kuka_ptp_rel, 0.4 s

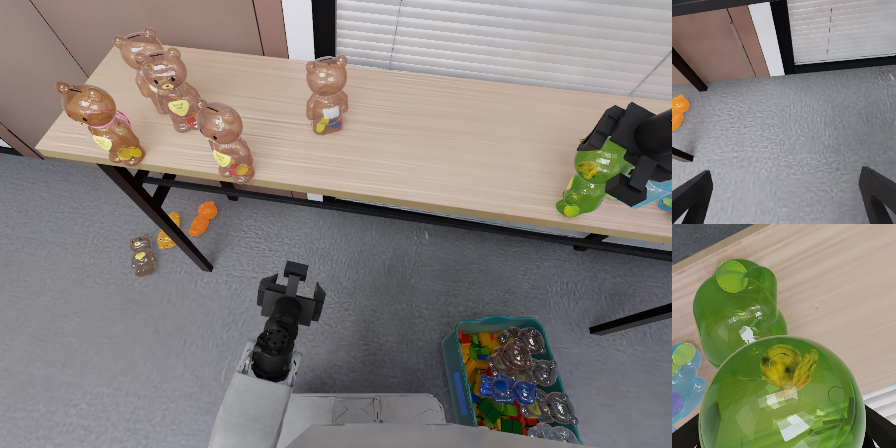R joints -35 -81 41 116 32 22 68, 531 -407 878, 38 -2 -92, 49 85 18, 79. L joints -32 7 -11 -118 -6 34 -3, 398 144 606, 79 -8 -60, -20 -97 -13, 89. Torso joints -453. Base. Camera 159 58 1321, 48 0 -88, 0 -100 0

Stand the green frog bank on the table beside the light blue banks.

R: PTP_REL {A1 0.29, A2 0.12, A3 -0.16, A4 -0.34, A5 0.08, A6 -0.01, A7 -0.13}
R: GRIP(90.0)
L: GRIP(88.8)
